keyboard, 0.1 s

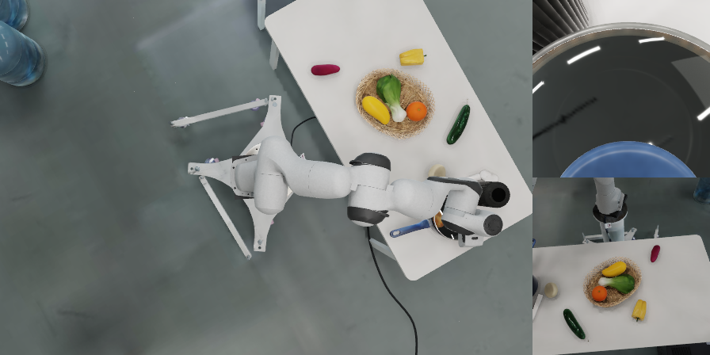R 752 1881 -154, 0 100 0, 2 0 -100, 58. Camera 2008, 2 100 0, 100 -2 0

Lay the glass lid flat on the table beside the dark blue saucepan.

> a17 r7 w11 e2 x7
